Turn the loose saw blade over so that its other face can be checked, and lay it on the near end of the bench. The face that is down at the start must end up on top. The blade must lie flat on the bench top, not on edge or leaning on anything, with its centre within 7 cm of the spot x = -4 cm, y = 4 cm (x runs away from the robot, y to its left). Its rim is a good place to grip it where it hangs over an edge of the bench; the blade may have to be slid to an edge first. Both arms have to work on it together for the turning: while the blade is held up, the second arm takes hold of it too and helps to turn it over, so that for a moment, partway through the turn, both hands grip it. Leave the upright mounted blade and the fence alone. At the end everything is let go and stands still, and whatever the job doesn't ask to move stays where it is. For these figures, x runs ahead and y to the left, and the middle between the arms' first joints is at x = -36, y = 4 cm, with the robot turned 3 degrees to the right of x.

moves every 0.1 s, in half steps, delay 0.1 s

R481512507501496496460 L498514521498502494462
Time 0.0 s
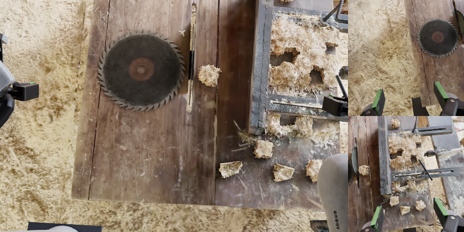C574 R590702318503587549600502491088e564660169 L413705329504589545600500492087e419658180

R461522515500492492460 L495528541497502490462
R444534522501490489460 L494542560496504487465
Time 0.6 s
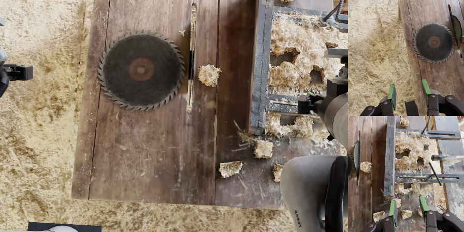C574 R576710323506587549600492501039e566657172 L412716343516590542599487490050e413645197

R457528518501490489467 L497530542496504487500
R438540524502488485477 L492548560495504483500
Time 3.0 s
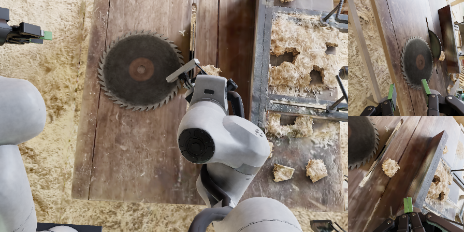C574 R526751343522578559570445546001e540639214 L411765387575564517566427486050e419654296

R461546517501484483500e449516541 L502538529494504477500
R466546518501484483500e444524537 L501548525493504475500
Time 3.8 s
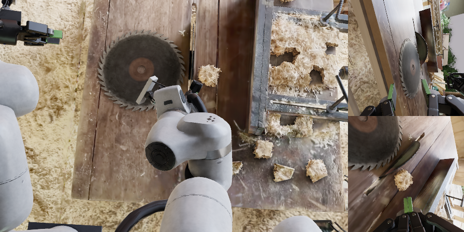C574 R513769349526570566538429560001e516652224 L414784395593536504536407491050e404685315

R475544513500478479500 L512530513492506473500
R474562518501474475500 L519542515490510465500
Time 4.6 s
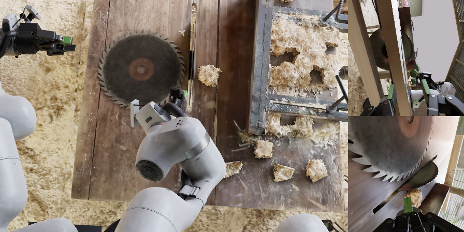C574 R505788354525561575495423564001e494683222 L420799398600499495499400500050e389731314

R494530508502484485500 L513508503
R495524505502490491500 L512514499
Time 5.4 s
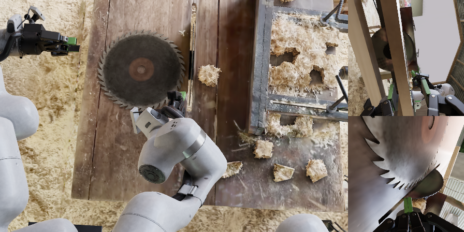C574 R505796355523559578481424563001e490696221 L423801398600500495500400500050e390732314

R499508502 L504504499
hold
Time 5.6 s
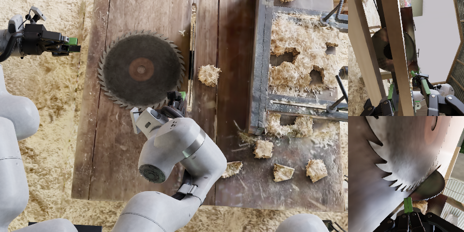C574 R505797356523559578480425563001e490697221 L423802399600500495500400500050e390732314

hold
hold
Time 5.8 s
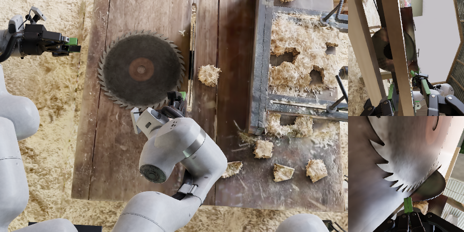C574 R505798356523559578480425563001e490698221 L423802398600500495500400500050e390732314

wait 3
R501502502
R503506503502500499500
R504508507
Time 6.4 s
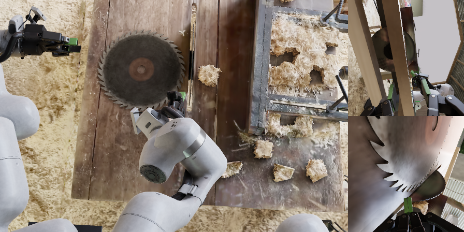C574 R505797356523558578480424562001e490699221 L424802398600500495500400500050e390732314

R504510507
R499510504
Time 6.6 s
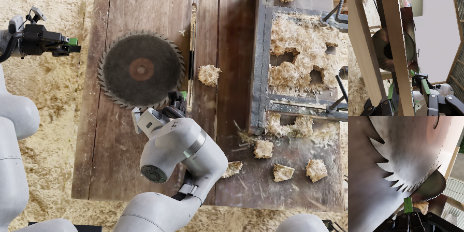C574 R505798356523558578480424562001e489700221 L424802398600500495500400500050e390732314

R501510502
R499510502
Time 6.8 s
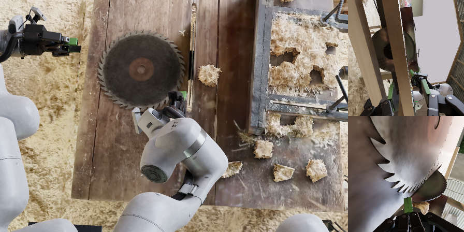C574 R505799357523558578480424562001e489701221 L424802398600500495500400500050e390732314

R501510502
R499510502
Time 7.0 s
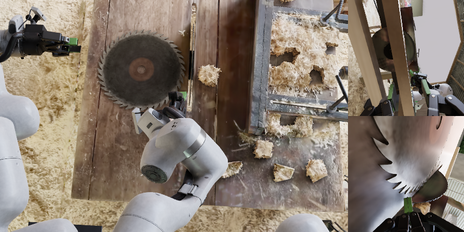C574 R505799357523558578480424562001e489702221 L424802398600500495500400500050e390732314

R501514502
R500516500
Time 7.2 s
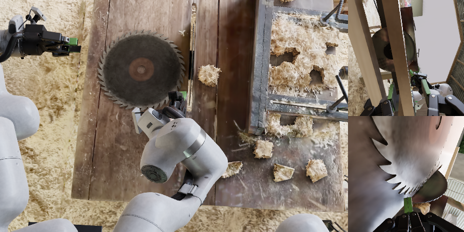C574 R505799357523557579480424561000e489702221 L424802398600500495500400500050e390732314

R500500500
R500500500500500500500
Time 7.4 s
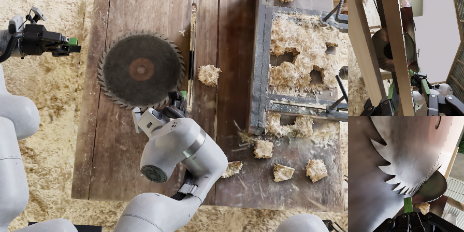C574 R505799357523557579480423561000e489703221 L424802398600500495500400500050e390732314

hold
hold
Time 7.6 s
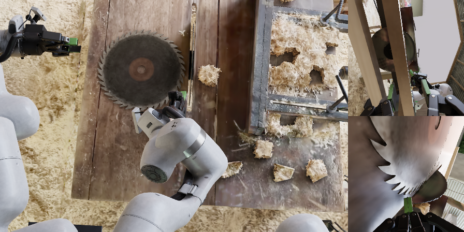C574 R505799357523557579480423561001e489703221 L424802398600500495500400500050e390732314

R499502502
R497504503
R491504507
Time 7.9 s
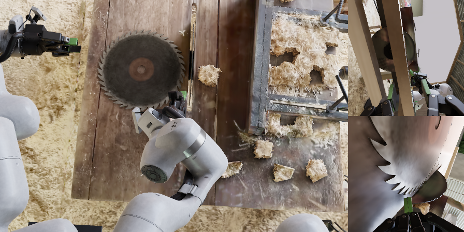C574 R505799357523557579480423561001e489703221 L424802398600500495500400500050e390732314

R489504511
R473504522
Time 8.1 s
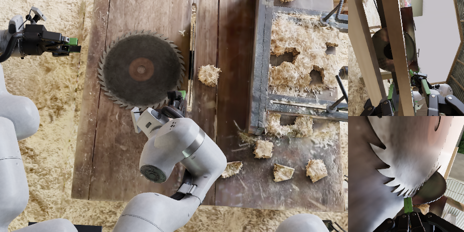C574 R504799358523557579480423561001e489703221 L424802398600500495500400500050e390732314

R462504529
R454504536
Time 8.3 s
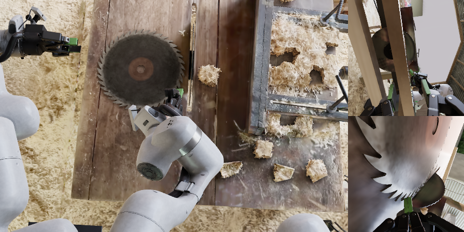C574 R502799360523556579480423561001e489701223 L424802398600500495500400500050e390732314

R452504536
R456506535
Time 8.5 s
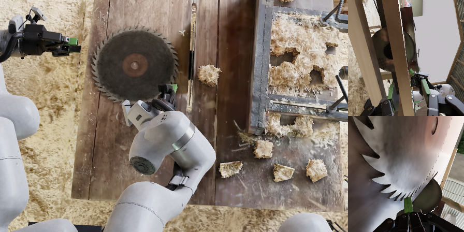C574 R497799363523557579480423561001e489697228 L424802398600500495500400500050e390732314

R453504534
R453504534
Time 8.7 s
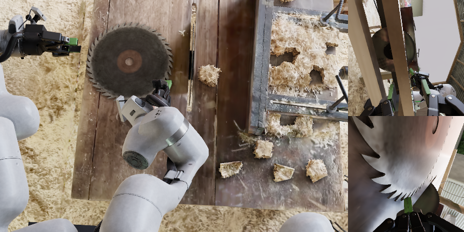C574 R493799367523557579480423561001e490695232 L424802398600500495500400500050e390732314

R453504534
R457504531
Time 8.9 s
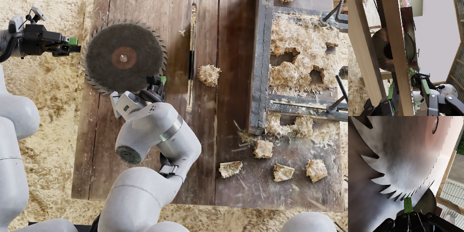C574 R489799370523557579480423561001e490693237 L424802398600500495500400500050e390732314

R464504527
R472504520
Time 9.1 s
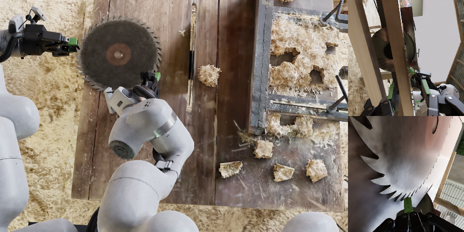C574 R484799373523557579480423561001e491692240 L424802398600500495500400500050e390732314

R483504513
R484504511
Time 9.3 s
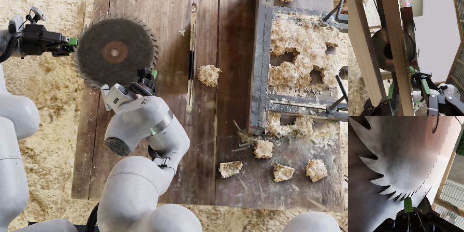C574 R482799375523557579480423561001e491692242 L424802398600500495500400500050e390732314

R486504510
R482504511
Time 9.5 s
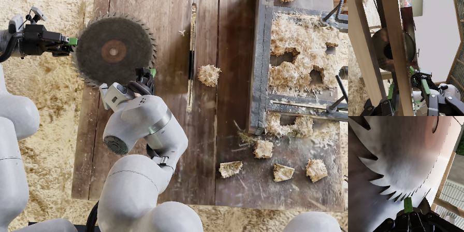C574 R481799376523557579480423561001e492692243 L424802398600500495500400500050e390732314

R484504511
R484504509
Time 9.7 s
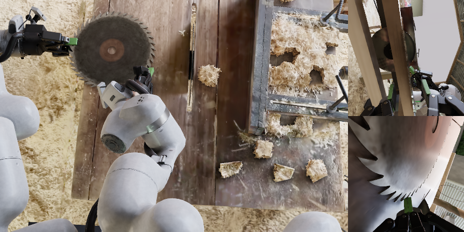C574 R480799377523556579480423561001e492692245 L424802398600500495500400500050e390732314

R484504509
R486504508
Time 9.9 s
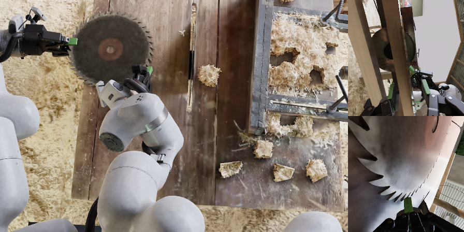C574 R479799378523556579480423561000e492692246 L424802398600500495500400500050e390732314

R491504507
R497504503
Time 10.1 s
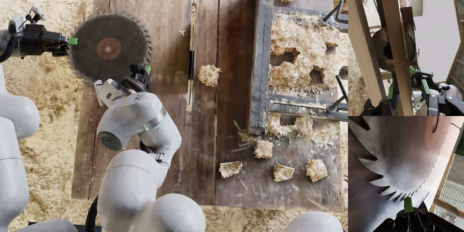C574 R478799378523556579480423561000e492692246 L424802398600500495500400500050e390732314

R498504501
R498504499
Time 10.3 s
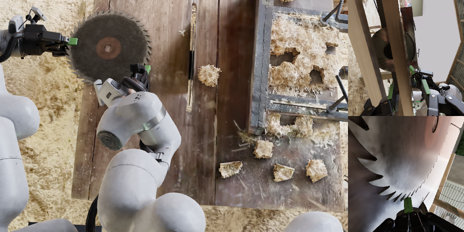C574 R478799379523557579480423561000e492692247 L424802398600500495500400500050e390732314

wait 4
R500484492 L506498498498502501460
R502466485498498499500 L510496497498502501460
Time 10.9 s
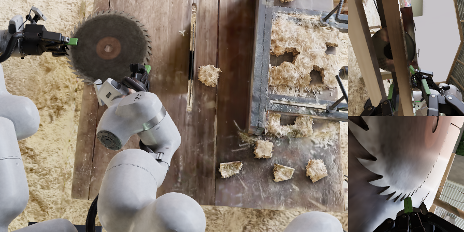C574 R477799378523557579480423561001e492691247 L424802398600500495500400500048e391732314

R506442469495492491500 L508496498498502501460
R510432460493488483500 L503498497500500500463
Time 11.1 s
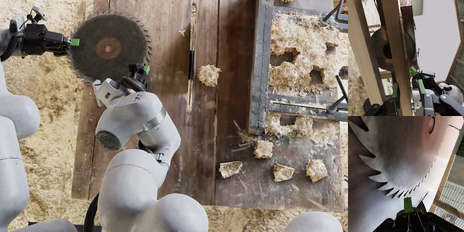C574 R477796377522558579478424562001e493687245 L425801398600500494500400501031e391731315

R509442458494488485500 L499502498500500500473
R507446459494490485540 L499502498500500500484
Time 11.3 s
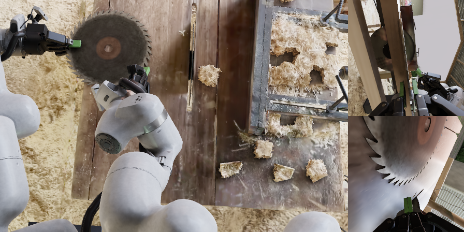C574 R477789372522559578471428562001e496680242 L425801398600500494500400501011e391731315

R508448456494488485540 L500502500500500500494
R507448452494490487537e529444463 L500504500
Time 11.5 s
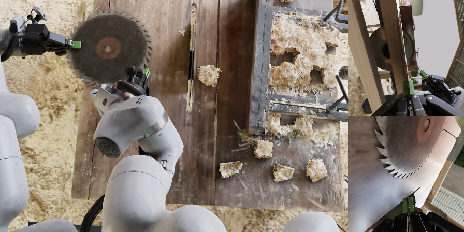C574 R478785368522559578464431563009e498674240 L425801398600499494499400501004e391730315

R506448448496488487527 L500504500
R508454448496488485517
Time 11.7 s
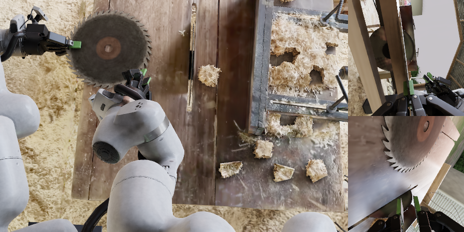C574 R478779364521560577459434563028e502668236 L425801398600499494499400501004e391730315

R505454451494490487508
R507450450494490487500 L500496500501500504496
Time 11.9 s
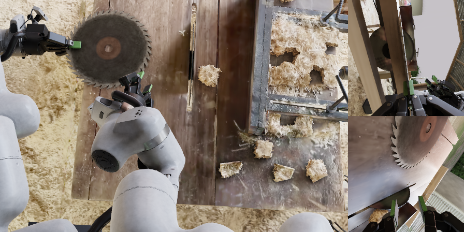C574 R477775358520560577452437562041e505663232 L425801398600499494499400501004e391730315

R506452448494490485500 L500490500500500508496
R504458447494490485500 L500484500501500510496
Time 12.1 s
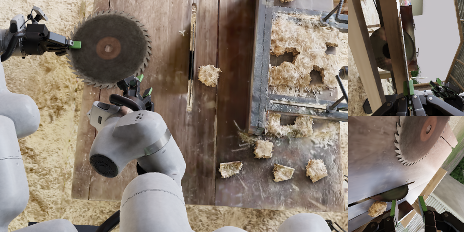C574 R478770353520561576447441561041e511657230 L425801398600501494501400501004e391729315

R504450439493488483500 L502462499500500516496
R506440432492484479500 L504446499502500522496
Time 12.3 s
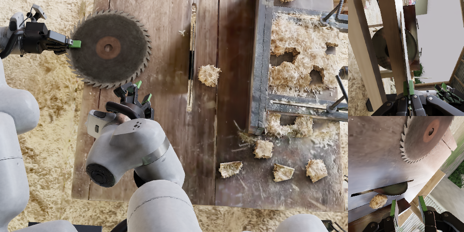C574 R477766348520562576441446560041e517651228 L425799398600505494505400501004e393722317

R505434420490482478500 L512424499503500534496
R502434418490482478500 L518414497503500539496e556326493
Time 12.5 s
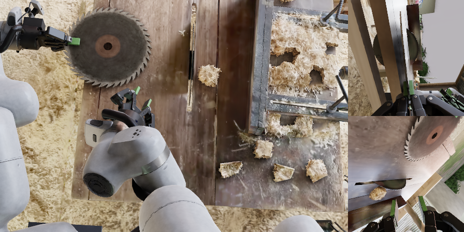C574 R477760340520563575433453558041e526645228 L425794398599515493515401500004e397710318

R505438428489482476500e627446547 L528416494503498539496e562336476
R504446439490484480500e638462607 L531420493502498537496
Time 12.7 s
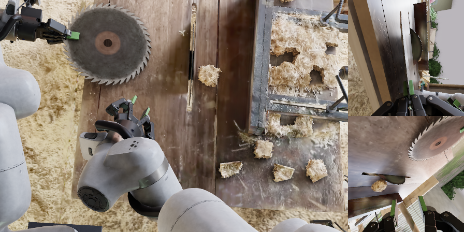C574 R476753332520564574426461554041e539638231 L427785399595530493530405499004e403694317

R503466458494490485500 L521452494502498520496
R503460466494488485500 L528452494502500520496
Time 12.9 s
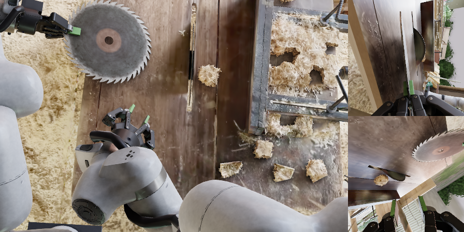C574 R476748326521565573421468552041e550635239 L429778398591542494542409498004e408682314

R502456456492482477500e579512590 L531444493501500527496
R496452449492482479500e567512570 L541424482501500535496
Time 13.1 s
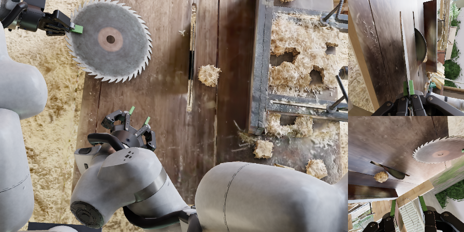C574 R476744322521566572416474548041e559635249 L431775398588548494548412497004e413675311

R502462470491486484500 L546424473500500531496
R500472479493488483500 L540440464499498519496
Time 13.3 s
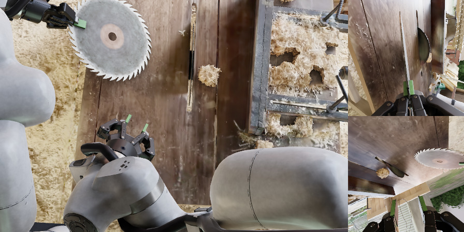C574 R476740318521567571412482543041e566637257 L436767397580560495560420496004e419665306

R501482481497494490500 L519466478499500511496
R500482485497494490500 L526456474501500510496
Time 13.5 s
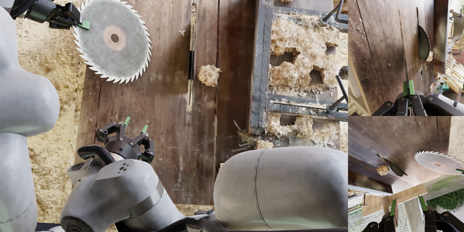C574 R475737315522568571409487540041e567637257 L439763394575565495565424496004e423659301

R501482487494490487500 L532452464499500513496
R500474484491488484500 L543436453500500516496
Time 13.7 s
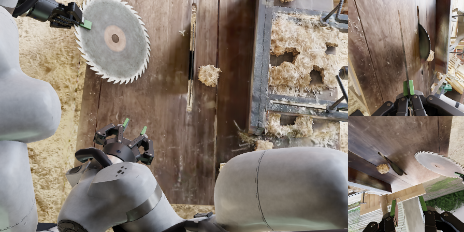C574 R475735314522568570408491537041e568637258 L440761393572569495569428496004e424655296

R501480489495492489500 L536446465501500510496
R502486491495492491500 L530454467500500506496
